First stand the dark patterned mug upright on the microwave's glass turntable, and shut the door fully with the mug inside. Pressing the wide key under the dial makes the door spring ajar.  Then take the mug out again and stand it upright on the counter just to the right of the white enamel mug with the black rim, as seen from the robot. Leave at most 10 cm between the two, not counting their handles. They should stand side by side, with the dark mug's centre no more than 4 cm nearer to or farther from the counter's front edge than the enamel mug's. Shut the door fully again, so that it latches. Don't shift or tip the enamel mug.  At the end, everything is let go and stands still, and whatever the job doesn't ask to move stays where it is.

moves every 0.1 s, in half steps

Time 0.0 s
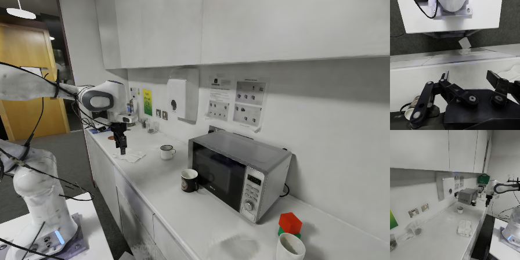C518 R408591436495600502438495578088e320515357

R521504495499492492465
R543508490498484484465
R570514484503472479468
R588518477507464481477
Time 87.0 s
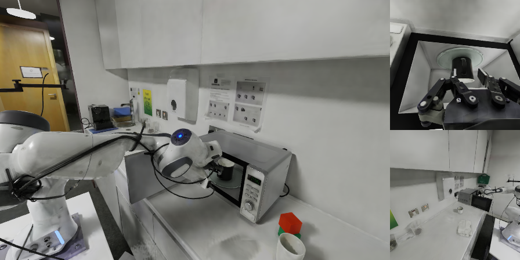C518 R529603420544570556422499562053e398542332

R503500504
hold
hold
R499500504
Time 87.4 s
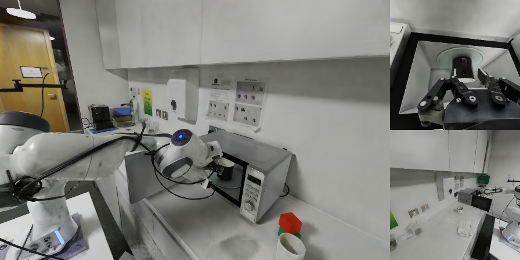C518 R529602420544570556422499562053e399542332

R499502504
R497502505
R509514517
R518526530500504498500
R531538544
R536544551500506498500
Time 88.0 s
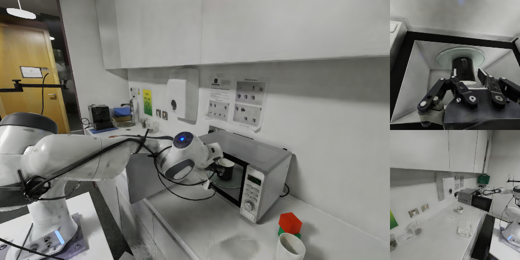C518 R532606424545570556422499563053e402543335

R537540549
R536532541
R533522530
R529516522
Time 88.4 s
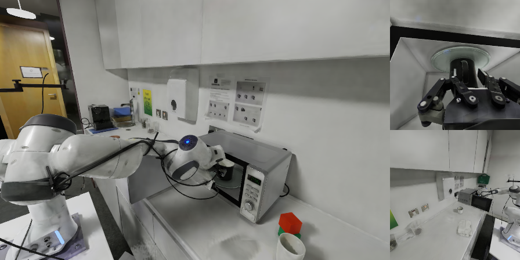C518 R536612431545570555423500564053e409545341

R529514518
R527514518
R522508513
R515504508
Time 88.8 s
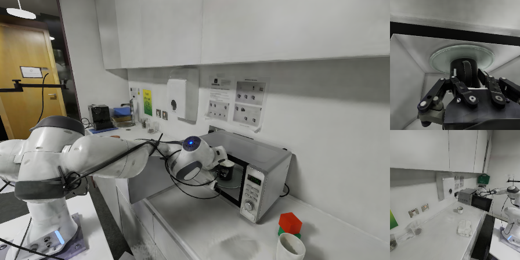C518 R539614434545570555423500564053e412547344

R510498503504504497460
R506496497502504498460
R504498497502504500460
R502498498502502500460
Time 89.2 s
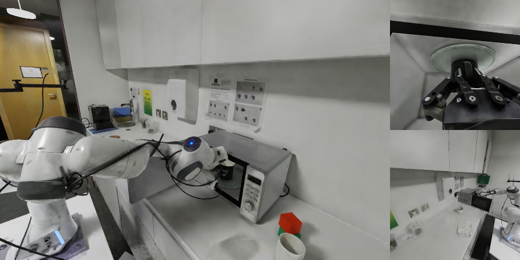C518 R540614434546570555423500564027e412547344

R502498498502502500468
R502498500502502500478
R502498500502502500486
R502498500502502500488
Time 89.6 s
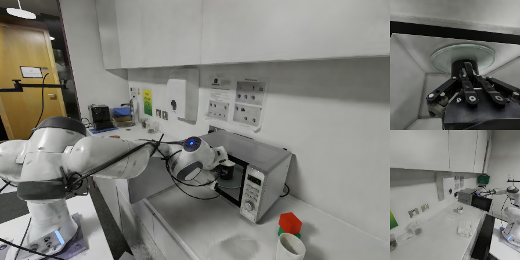C518 R540614434546570555424499564013e412547344

R502498500502502500488
R502498500502502500488
hold
hold
hold
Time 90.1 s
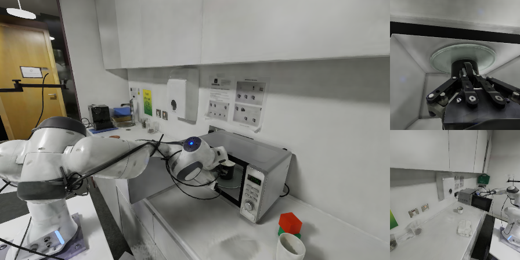C518 R540614434546570555424499565013e412547344

hold
R493486491
R485474482
R470464464
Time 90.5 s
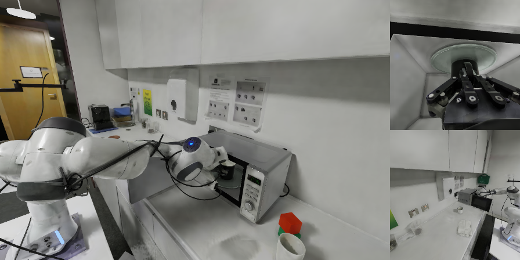C518 R540614433547569555424499565013e412547343

R456454450
R439454440
R426458434
R415472428494496501490
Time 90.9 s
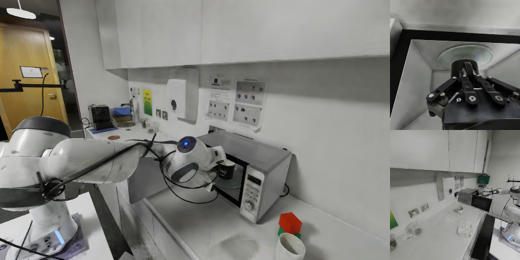C518 R536608425548567556426497567013e405546336

R408480426492494501490
R414488438492494501490
R412492440492494501490
R412494440492492501490
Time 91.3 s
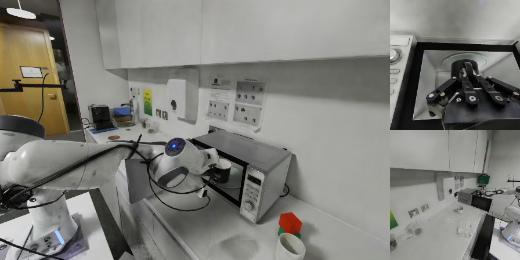C518 R528606414549567556426497567013e395544329

R420496449492492501490
R417496443492492501490
R413496442494494501490
R420496449494494501490
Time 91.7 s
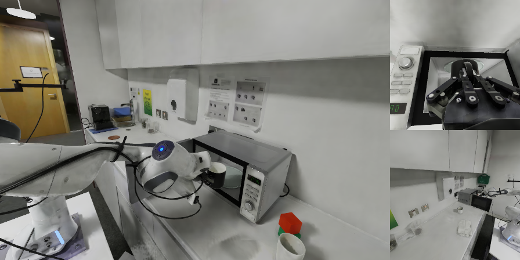C518 R520606405549568555426498568013e385542323

R416484450496494501490
R412472452496492501490
R420468465496492501490
R420436479498492500490
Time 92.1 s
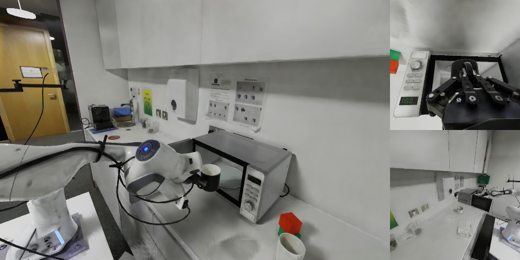C518 R512602396550569553427500568013e374541319

R422408495498492502490
R422380507500494502490
R421368512
R435408514501496504490
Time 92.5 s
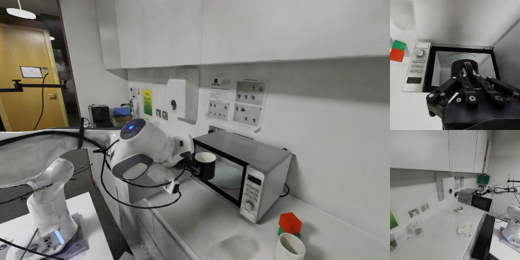C518 R505584394551568553427502568013e364538318

R448456516501496506490
R460496518501494508490
R466514519501494508490
R471512520501494508490
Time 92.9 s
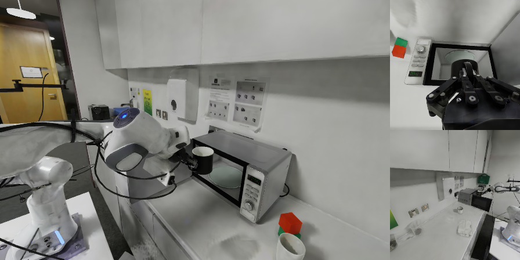C518 R503580394551568552427502568013e360537318

R472510518501494508490
R472510516501494506490
R474508516503494506490
R474508516503494506490
R474508516503494506490
R474508516501494506490
R474510516501494506490
R476508514501494506490
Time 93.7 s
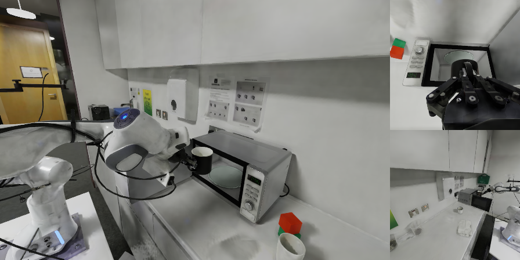C518 R502581394550568553427501568013e360537318

R477506511501496504490
R479504511
R481504509
R481502509
R481502509
R481502509
R481502509
R481502509
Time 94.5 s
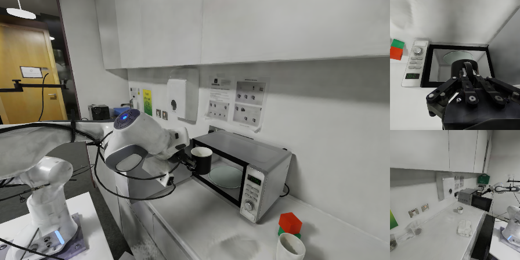C518 R501581395549568554427500568013e360537318

R483502507
R488502504
R494502501
hold
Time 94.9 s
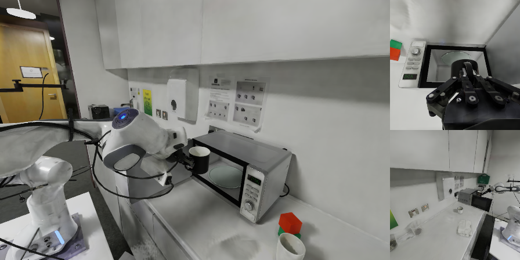C518 R499581396548568555426499567013e359537318

hold
hold
R495472507
R488444516
